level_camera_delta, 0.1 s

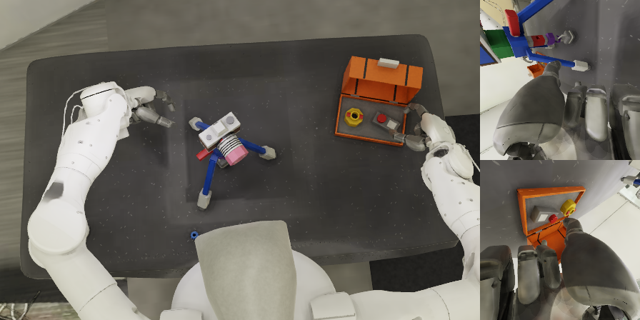R 433 1466 469, -53 78 33, -61 -8 -79, 60, tips -54 -63 199, -52 -133 198, -23 -77 97, -4 -81 91, 15 -88 82. L -180 1392 459, 62 70 -35, -19 57 80, 59, tips -50 65 200, -50 135 199, -21 75 100, -1 76 94, 18 83 84. Camera 1538, 0 97 24, 100 0 0

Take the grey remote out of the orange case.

R501504499499497496499t500501500i500500500 L500500500500500500499i500500500
